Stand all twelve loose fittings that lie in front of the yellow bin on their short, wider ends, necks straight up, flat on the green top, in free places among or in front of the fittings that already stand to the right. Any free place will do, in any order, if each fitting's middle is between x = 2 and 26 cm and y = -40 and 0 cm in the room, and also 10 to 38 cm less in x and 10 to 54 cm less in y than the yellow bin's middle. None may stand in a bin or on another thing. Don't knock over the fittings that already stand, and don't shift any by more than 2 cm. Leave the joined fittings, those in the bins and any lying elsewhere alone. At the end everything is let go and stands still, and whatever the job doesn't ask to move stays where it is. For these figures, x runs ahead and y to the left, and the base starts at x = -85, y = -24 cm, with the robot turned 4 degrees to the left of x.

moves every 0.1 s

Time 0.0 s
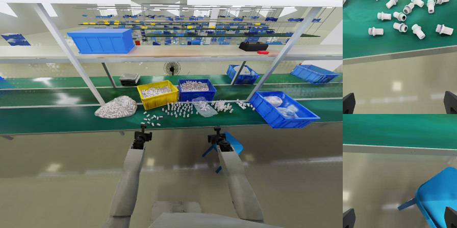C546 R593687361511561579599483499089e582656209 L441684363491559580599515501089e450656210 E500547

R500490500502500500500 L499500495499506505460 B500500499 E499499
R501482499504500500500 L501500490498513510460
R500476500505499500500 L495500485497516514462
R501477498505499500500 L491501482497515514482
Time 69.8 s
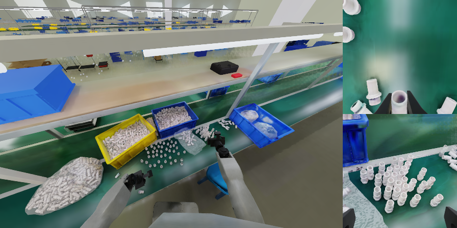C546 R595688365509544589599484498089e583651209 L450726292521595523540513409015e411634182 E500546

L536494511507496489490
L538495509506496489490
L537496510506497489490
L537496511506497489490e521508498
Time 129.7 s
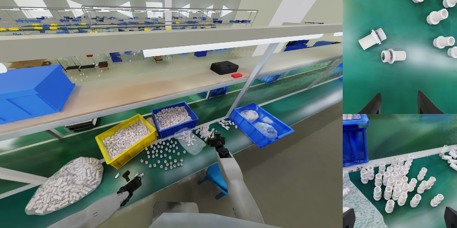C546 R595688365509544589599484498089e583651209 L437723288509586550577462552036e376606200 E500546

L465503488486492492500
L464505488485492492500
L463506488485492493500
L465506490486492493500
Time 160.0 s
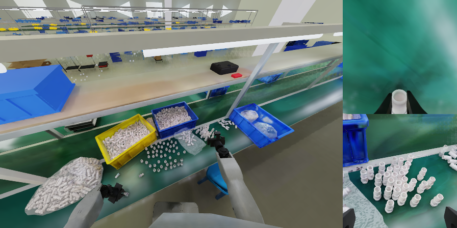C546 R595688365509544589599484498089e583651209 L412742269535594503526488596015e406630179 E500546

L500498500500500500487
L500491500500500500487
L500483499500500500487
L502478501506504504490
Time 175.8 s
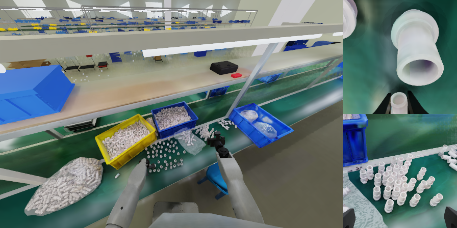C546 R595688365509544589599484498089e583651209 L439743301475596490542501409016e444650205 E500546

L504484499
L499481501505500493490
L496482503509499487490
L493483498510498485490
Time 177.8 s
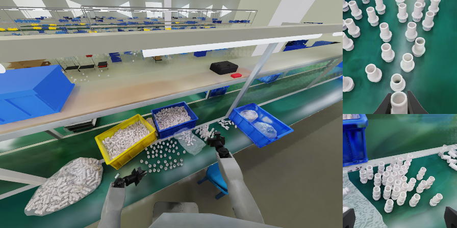C546 R595688365509544589599484498089e583651209 L451727302567556548557504418016e451648186 E500546

L499507501509498485490
L499506501510498485490
L498505501510498484490
L497504501510498485490
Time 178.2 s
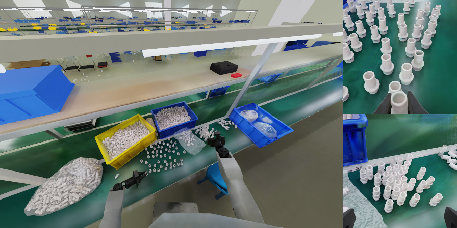C546 R595688365509544589599484498089e583651209 L452729302576532556559501419016e451650192 E500546

L497504502510498485490
L497506502506498492490
L497508503
L498506502
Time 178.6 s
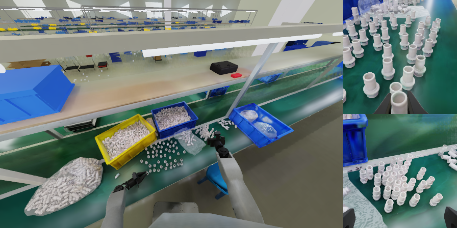C546 R595688365509544589599484498089e583651209 L452731303578520559560499420016e451651199 E500546

L498508499
L498508500
L498507500e495499506
L496503501e495499504
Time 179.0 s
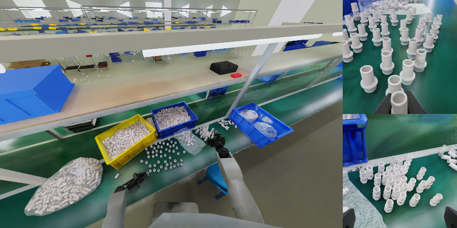C546 R595688365509544589599484498089e583651209 L453734303578520559560499420016e451651201 E500546

L495500500
L495499500
L497499500
L497499500
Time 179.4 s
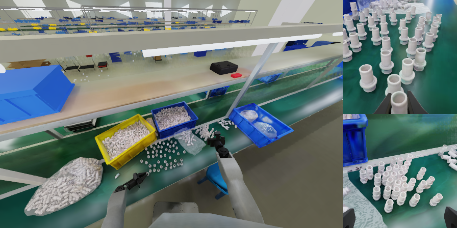C546 R595688365509544589599484498089e583651209 L452734303578520559560499420016e450651201 E500546

L497499500
hold
hold
hold
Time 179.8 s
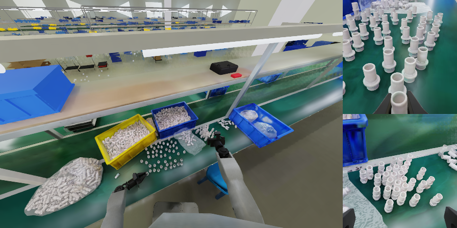C546 R595688365509544589599484498089e583651209 L451734303578520559561500420016e450651201 E500546

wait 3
L500499500500500500516
L500499500500500500516
L500499500500500500514
hold
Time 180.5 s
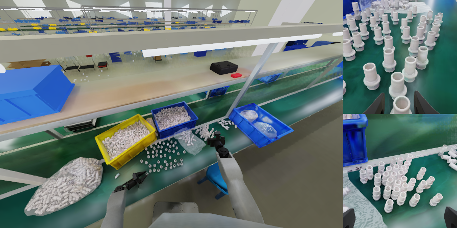C546 R595688365509544589599484498089e583651209 L451734303578520559561500420030e450651201 E500546

L498496499
L496492497
L494489496500503503500
L493488494501506506500
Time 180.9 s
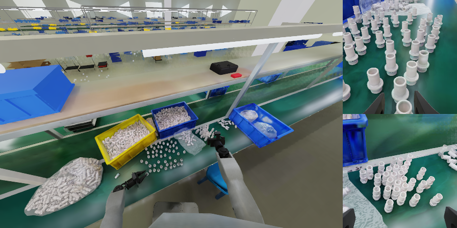C546 R595688365509544589599484498089e583651209 L450732303579521558559503419030e449650199 E500546

L490488492502510510500
L485485494504513514500
L483485494505515515511
L481485495505514515511
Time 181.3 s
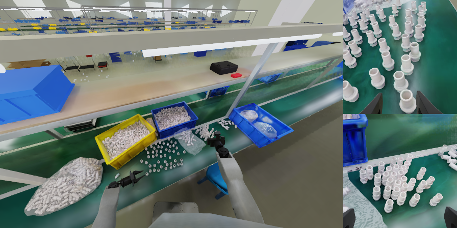C546 R595688365509544589599484498089e583651209 L445727301583533545542516411036e442649196 E500546

L479488495506514514507
L480489494506514514500e468490494
L479491495507514514500e466489495
L476491495507515515500
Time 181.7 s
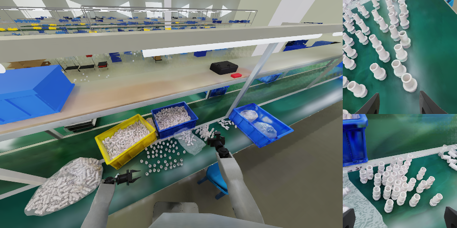C546 R595688365509544589599484498089e583651209 L439724298583546532519530407040e432646194 E500546

L475492496507514514500
L477492498508514513500
L478494498509514513500e469487499
L479495498509514513500e451477497
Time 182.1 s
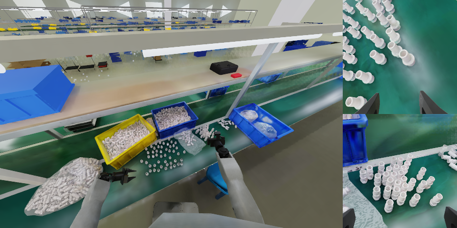C546 R595688365509544589599484498089e583651209 L431722298579557523495543410040e422642195 E500546

L475495497508515513500
L469496495509516515500e418452506
L466496496511518517500e414444512
L463496495512521518500e414439518
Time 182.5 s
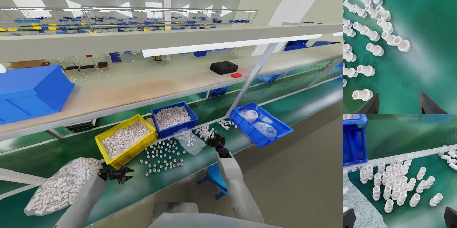C546 R595688365509544589599484498089e583651209 L426722298574565519479549415040e404633196 E500546

L461497494514523520500e421439520
L457497493515525521500e430442520
L454496494516527521500e439446520
L454496496517527521500e447449520
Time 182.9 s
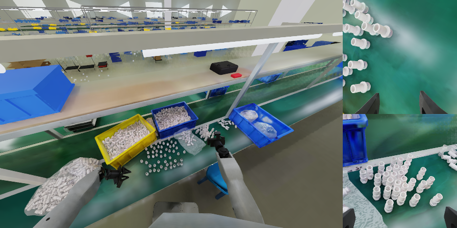C546 R595688365509544589599484498089e583651209 L418723297565575514454553428040e389621200 E500546

L456497497516526520500e455453519
L460497498515524518500e462458518
L464497500514521516500e469463516
L468497503512517514500
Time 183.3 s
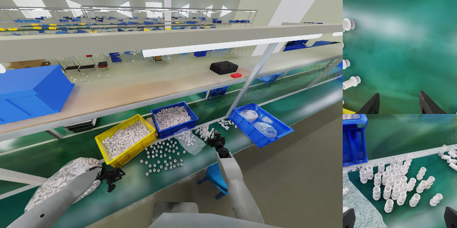C546 R595688365509544589599484498089e583651209 L404725295551586511425550457040e376608205 E500546

L474498505511515512500
L478501503510514511500e486479511
L483502501510514510500e487480511
L481501502510515511500
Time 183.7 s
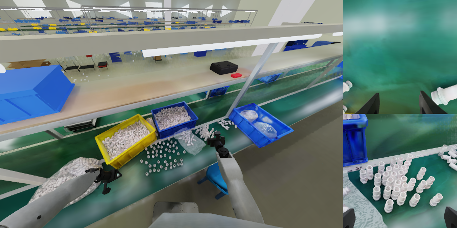C546 R595688365509544589599484498089e583651209 L397727294540591514411542481040e372602209 E500546

L479498508512514511500
L484500504511514510500
L489502500510515509500
L490503499510515509500
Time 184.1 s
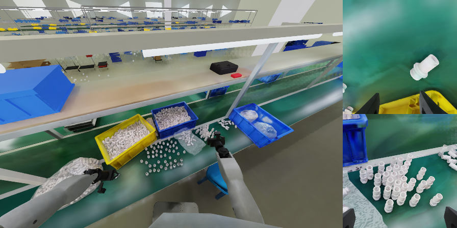C546 R595688365509544589599484498089e583651209 L390728296529593522404529506040e370598210 E500546

L492502500510515509500
L492502501510515509500
L494502501510515509500
L495502500510515509500
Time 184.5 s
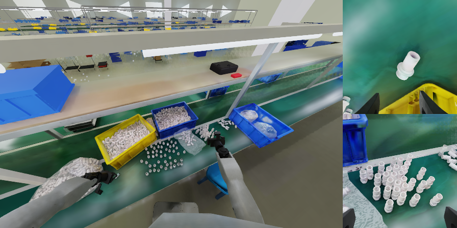C546 R595688365509544589599484498089e583651209 L386730296522593530405513530040e369597210 E500546

L496501500510515509500e495490505
L496501500511514509500e495489507
L496501504507508505500
L498501508503502502500
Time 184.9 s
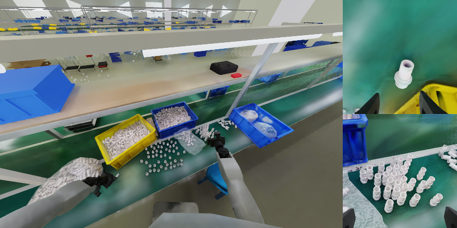C546 R595688365509544589599484498089e583651209 L385732295518591536411500545040e368595211 E500546

L500503507
L502506502
L504508500e501501509
L503509498e500500511
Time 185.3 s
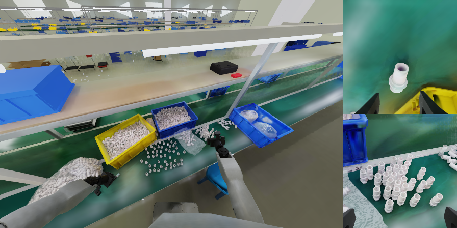C546 R595688365509544589599484498089e583651209 L385736294518592535411501545040e368596212 E500546

L500502504
L497495511
L498495509
hold
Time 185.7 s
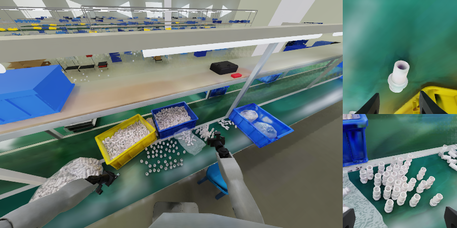C546 R595688365509544589599484498089e583651209 L385735297518591537411500545040e369597214 E500546

hold
hold
hold
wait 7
L499499497500500500508
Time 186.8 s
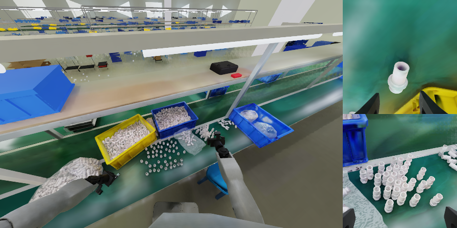C546 R595688365509544589599484498089e583651209 L385735297518591537411500545041e369597214 E500546

L497499495500501500508
L496500494500501500505
L495500494
L497501496e498495506
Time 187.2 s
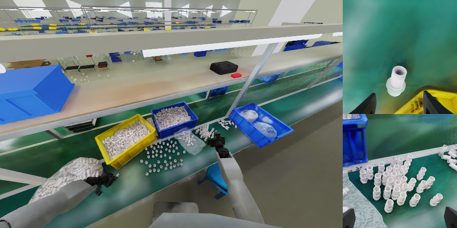C546 R595688365509544589599484498089e583651209 L384736295519591537411500545047e368596214 E500546

L499503497e499496508
L499502504
L498498513
L499502509
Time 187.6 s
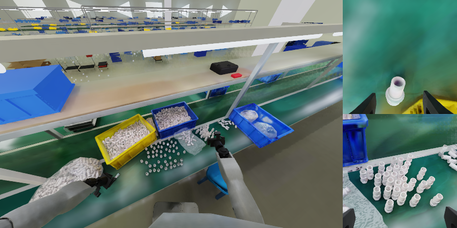C546 R595688365509544589599484498089e583651209 L382737294518591537411499545047e368596216 E500546

L502507502
L504509500
L506508499e503503509
L504507500e502501510
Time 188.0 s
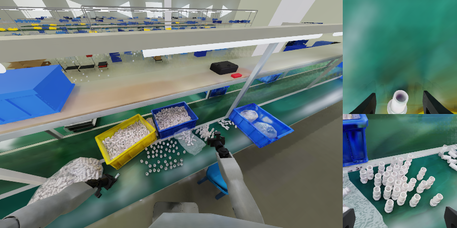C546 R595688365509544589599484498089e583651209 L383742291519592535411501546047e369598217 E500546

L501503507
L499499513
L500500500500500500500 B500500500
L500500500500500500500
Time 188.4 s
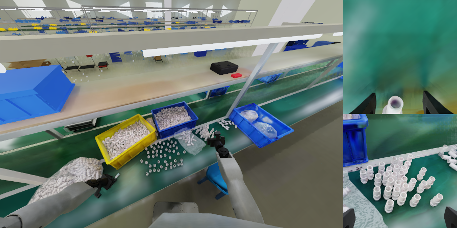C546 R595688365509544589599484498089e583651209 L382742293518592536411500545047e370598218 E500546

L504498501
L501499502
hold
L501499500
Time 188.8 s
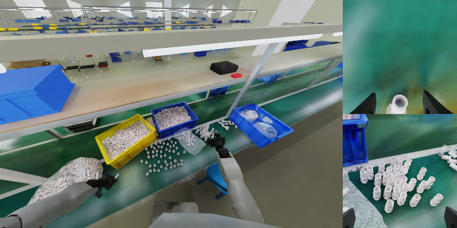C546 R595688365509544589599484498089e583651209 L383742293518592536411500545047e370599218 E500546

L502499500
L503498506
L506498512
L505498510500500500460
L504499506500500500460
L502499501500500500468
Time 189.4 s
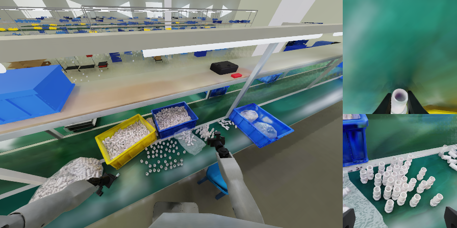C546 R595688365509544589599484498089e583651209 L384742295518591536411500545017e370599219 E500546

L501499500500500500485e498495507
L501492500500500500485e494488506
L500483503500500500485
L504480501497495494490
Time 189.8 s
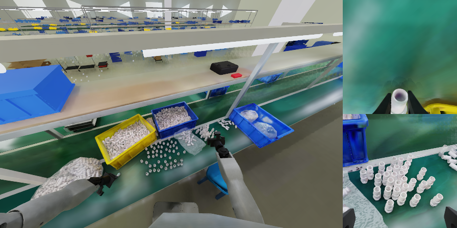C546 R595688365509544589599484498089e583651209 L386739296520591535410503544017e369596220 E500546

L500479499493489490490
L498487499495492494490
L498495498
L500500496
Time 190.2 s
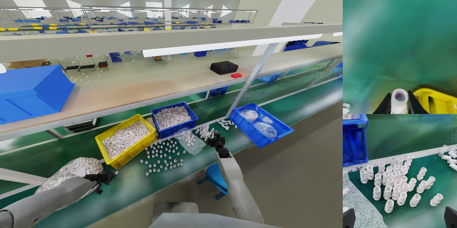C546 R595688365509544589599484498089e583651209 L384734297523591533407510536017e367593220 E500546

L503501496
L502500497
L501499499
L500499501
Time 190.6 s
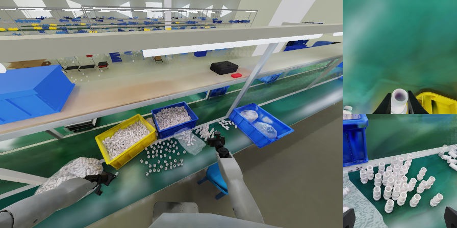C546 R595688365509544589599484498089e583651209 L385735296523592532407511536017e367593220 E500546

hold
L506493501496494495490
L512486502492489489490
L516484503491487486490
L513484507492487488490
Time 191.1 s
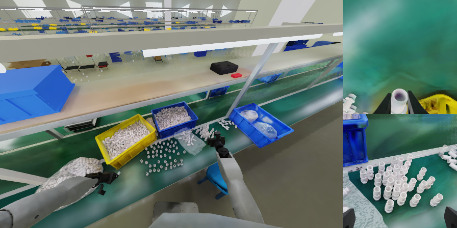C546 R595688365509544589599484498089e583651209 L391731296532591527406528520016e367592220 E500546

L514486505491487488490
L518487504491487487490
L519489505492487487490
L519490505492487488490
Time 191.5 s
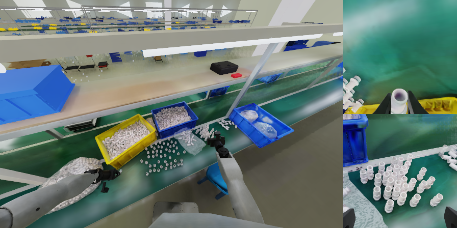C546 R595688365509544589599484498089e583651209 L397727299543587524411545497016e367592221 E500546

L520491505491487488490
L523492504491487487490
L523493504491487487490
L521493503491487487490
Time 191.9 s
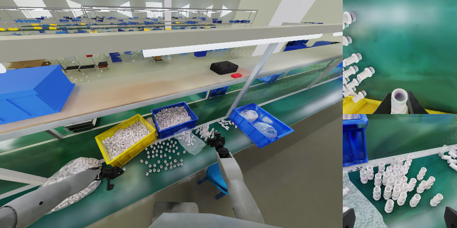C546 R595688365509544589599484498089e583651209 L406723301554581522423559474016e368594221 E500546

L521494504491487487490
L520494504491487488490
L520495504491487488490
L521495504492487487490
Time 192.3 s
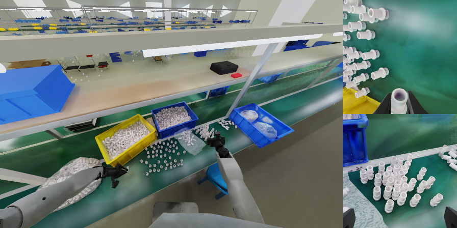C546 R595688365509544589599484498089e583651209 L414720303564573524442567454016e369597221 E500546

L521495504492487487490
L520496504491487487490e503504504
L520496504491487488490e503503504
L519494507491487488490
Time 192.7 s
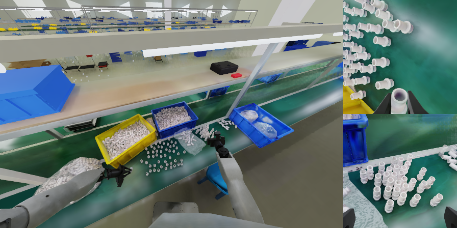C546 R595688365509544589599484498089e583651209 L422720304571565528464567435016e371599221 E500546

L520490513493486487490
L521494506492487487490
L522497503491487487490
L523497502491487487490
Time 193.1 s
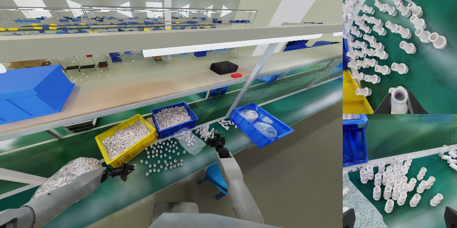C546 R595688365509544589599484498089e583651209 L429717308576554536491563423016e373603221 E500546

L524498503491487487490
L523498505491487487490
L522499505491487487490
L522500504491487487490
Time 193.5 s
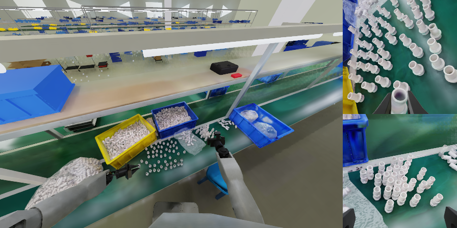C546 R595688365509544589599484498089e583651209 L438716310578545544517552416016e375607220 E500546

L520502503491487487490e507509501
L518503502491487488490e508509500
L514504503492487488490
L511503507492486487490
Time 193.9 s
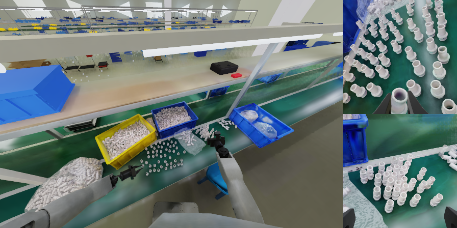C546 R595688365509544589599484498089e583651209 L444717312576537554542536416016e378611220 E500546

L509507503491486487490
L507509500491487488490
L504509498491487488490
L503509498491487488490
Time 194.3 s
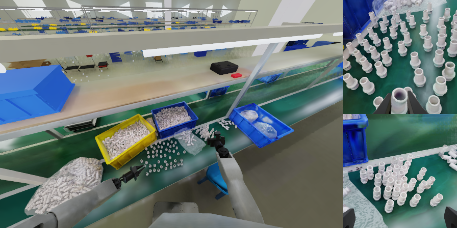C546 R595688365509544589599484498089e583651209 L446721312571532563562516423016e382616218 E500546

L501508499491486487490
L501507500492486487490
L501508499495492493490
L501509497
